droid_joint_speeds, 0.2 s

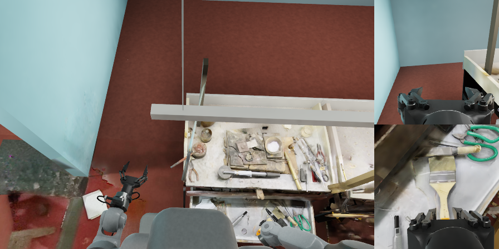R joints -43 4 -58 112 135 23 33, 181 -459 -133, 18 -20 -96, -77 -64 -1, 35. L joints 98 -73 -34 -129 -12 18 2, 417 210 142, 95 -16 -28, -17 -98 -1, 89. Camera 41 -25 1294, 46 0 -89, 3 -100 1

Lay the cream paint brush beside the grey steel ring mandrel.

[-0.01, 0.10, -0.01, -0.15, 0.00, -0.02, -0.05, 0.53, 0.00, 0.00, 0.00, 0.00, 0.00, 0.00, 0.00, 0.00]
